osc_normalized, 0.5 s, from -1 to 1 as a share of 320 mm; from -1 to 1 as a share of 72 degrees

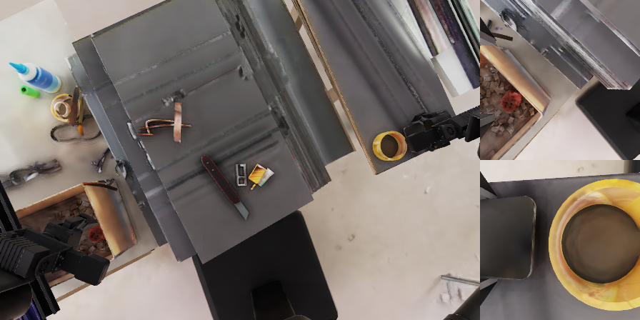R 313 -626 83, 0 0 -100, 100 6 0, 74. L 372 336 325, -8 -10 -99, -76 65 0, 70. Camera 399 -27 1133, 2 -4 -100, -34 -94 3

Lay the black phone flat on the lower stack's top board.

[0.004, -0.003, -0.010, 0.001, -0.001, -0.001, -0.07, 0.000, 0.000, 0.000, 0.000, 0.000, 0.000, -0.33]
